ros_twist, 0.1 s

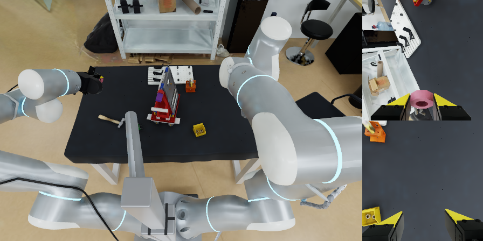R 519 -329 251, 17 3 -99, 19 -98 0, 48. L 596 364 240, 72 -21 -66, -54 41 -73, 25. Camera -115 -42 965, 55 -1 -84, 1 -100 2

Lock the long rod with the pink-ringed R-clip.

right_twist: {linear: {x: 0.000, y: 0.000, z: 0.000}, angular: {x: 0.00, y: 0.00, z: 0.00}}
right_gripper: {position: 0.048}
left_twist: {linear: {x: 0.020, y: -0.073, z: 0.077}, angular: {x: -0.49, y: 0.01, z: 0.53}}
left_gripper: {position: 0.000}
